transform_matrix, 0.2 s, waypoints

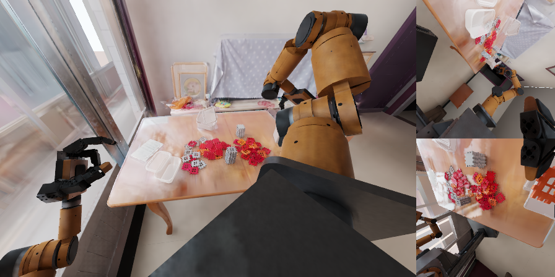R 341 -904 198, 1 50 -86, 92 32 20, 52, tips -94 -72 150, -112 -134 151, -80 -143 151, -37 -90 42, -19 -109 35. L 523 41 328, -39 -92 2, 92 -39 10, 69, tips -93 70 152, -117 143 154, -92 160 151, -37 91 42, -18 109 35. Base. Head -38 42. Camera 79 -39 679, 59 -46 -66, -61 -79 0
right matrix: -0.382 0.924 0.012 0.341 0.800 0.324 0.504 -0.904 0.462 0.202 -0.864 0.198; gripper: 0.052; thumb: -0.094 -0.072 0.150; index: -0.112 -0.134 0.151; middle: -0.080 -0.143 0.151; ring: -0.037 -0.090 0.042; little: -0.019 -0.109 0.035
left matrix: 0.080 0.918 -0.389 0.523 -0.057 -0.385 -0.921 0.041 -0.995 0.096 0.022 0.328; gripper: 0.069; thumb: -0.093 0.070 0.152; index: -0.117 0.143 0.154; middle: -0.092 0.160 0.151; ring: -0.037 0.091 0.042; little: -0.018 0.109 0.035
base: 0.000 0.000 0.000
head: -0.662 0.733

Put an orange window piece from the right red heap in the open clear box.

right matrix: -0.382 0.924 0.011 0.341 0.800 0.325 0.505 -0.903 0.463 0.202 -0.863 0.194; gripper: 0.050; thumb: -0.093 -0.072 0.150; ring: -0.038 -0.091 0.042
left gripper: 0.068; index: -0.118 0.143 0.154
